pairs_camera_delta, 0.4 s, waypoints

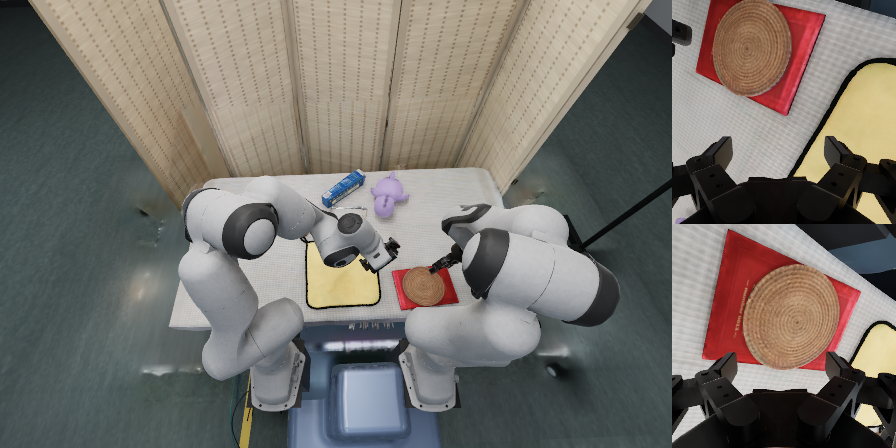R 378 161 1122, -37 56 74, -83 16 -53, 84. L 178 131 1118, 43 41 81, -79 60 12, 85. Camera 1135, -1 -53 -85

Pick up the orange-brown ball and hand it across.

R: position x=-47 y=-31 z=-9 rotation rx=+11.5 ry=-12.0 rz=-12.6 grip=+1 | L: position x=-142 y=-28 z=+40 rotation rx=-13.0 ry=-7.0 rz=-14.6 grip=-1
